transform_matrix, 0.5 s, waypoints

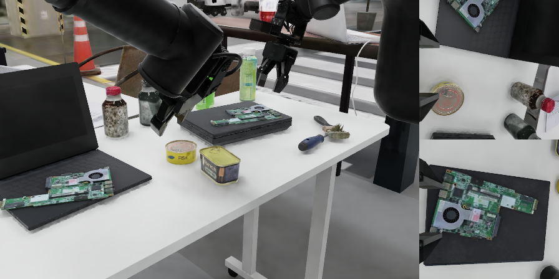R 536 -341 113, 9 32 -94, 99 -12 5, 60. L 454 81 127, 59 -5 -80, 16 -97 18, 60. Camera -190 567 413, 68 -63 -37, -68 -73 0
right matrix: 0.092 0.992 0.088 0.536 0.942 -0.115 0.316 -0.341 0.324 0.054 -0.945 0.113; gripper: 0.060
left matrix: 0.789 0.158 0.593 0.454 0.235 -0.970 -0.055 0.081 0.567 0.183 -0.803 0.127; gripper: 0.060

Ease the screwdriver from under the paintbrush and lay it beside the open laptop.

right matrix: -0.333 0.941 0.055 0.489 0.938 0.325 0.118 -0.398 0.093 0.091 -0.992 0.110; gripper: 0.061
left matrix: 0.702 -0.416 0.577 0.402 -0.188 -0.891 -0.414 -0.029 0.687 0.182 -0.704 0.121
